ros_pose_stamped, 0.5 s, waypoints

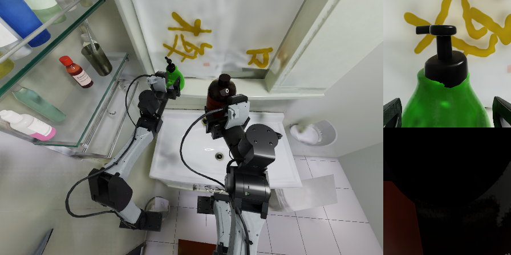R 271 -206 497, 99 15 -5, 15 -99 -1, 75. L 527 -61 430, 88 -43 18, -44 -90 0, 80. Camera 20 -94 828, 50 -5 -86, -16 -99 -4
right_pose: {position: {x: 0.2712, y: -0.2056, z: 0.4973}, orientation: {x: -0.722, y: -0.050, z: -0.688, w: 0.053}}
right_gripper: {position: 0.0749}
left_pose: {position: {x: 0.5272, y: -0.0612, z: 0.4295}, orientation: {x: 0.623, y: -0.144, z: 0.749, w: 0.175}}
left_gripper: {position: 0.0797}

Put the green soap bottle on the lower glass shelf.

right_pose: {position: {x: 0.2713, y: -0.2057, z: 0.4972}, orientation: {x: -0.722, y: -0.050, z: -0.688, w: 0.053}}
right_gripper: {position: 0.0524}
left_pose: {position: {x: 0.5564, y: -0.0735, z: 0.4494}, orientation: {x: 0.612, y: -0.138, z: 0.760, w: 0.173}}
